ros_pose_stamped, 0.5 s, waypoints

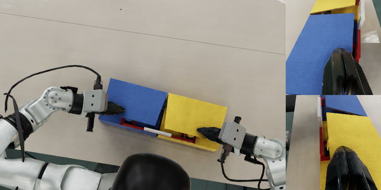R 210 -84 102, 3 90 -44, 100 -3 0, 0. L 194 125 100, 24 -87 -43, -97 -26 0, 0. Camera 77 26 922, 21 7 -98, 33 -95 0
right_pose: {position: {x: 0.2102, y: -0.0843, z: 0.1018}, orientation: {x: -0.609, y: -0.590, z: -0.382, w: 0.369}}
right_gripper: {position: 0.0000}
left_pose: {position: {x: 0.1943, y: 0.1249, z: 0.0996}, orientation: {x: 0.671, y: -0.515, z: 0.425, w: 0.322}}
left_gripper: {position: 0.0000}

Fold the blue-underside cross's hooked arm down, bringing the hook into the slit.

right_pose: {position: {x: 0.2082, y: -0.0845, z: 0.0985}, orientation: {x: -0.609, y: -0.588, z: -0.382, w: 0.370}}
left_pose: {position: {x: 0.1910, y: 0.1239, z: 0.0947}, orientation: {x: 0.670, y: -0.518, z: 0.421, w: 0.325}}
